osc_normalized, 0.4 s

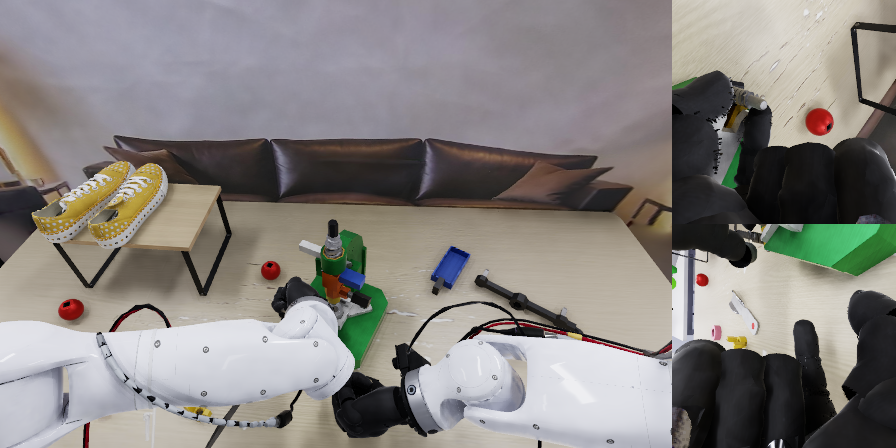R 342 -32 60, 68 21 -70, 30 -95 0, 29, tips -44 -127 196, -23 -160 196, -42 -128 96, -29 -131 86, -8 -124 83. L 450 85 59, -7 32 -95, 99 13 -3, 21, tips -12 140 197, -9 163 184, -28 133 93, -16 135 89, 2 128 78. Camera 83 -17 686, 72 1 -69, 1 -100 -1

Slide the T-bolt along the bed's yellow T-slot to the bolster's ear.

[0.000, 0.000, 0.000, 0.000, 0.000, 0.000, 0.31, 0.000, 0.000, 0.000, 0.000, 0.000, 0.000, 0.000, 0.000, 0.000, 0.000, 0.000, 0.000, 0.000, 0.000, 0.000, -0.003, 0.006, -0.008, 0.010, 0.010, 0.016, 0.50, 0.000, 0.000, 0.000, 0.000, 0.000, 0.000, 0.000, 0.000, 0.000, 0.000, 0.000, 0.000, 0.000, 0.000, 0.000]
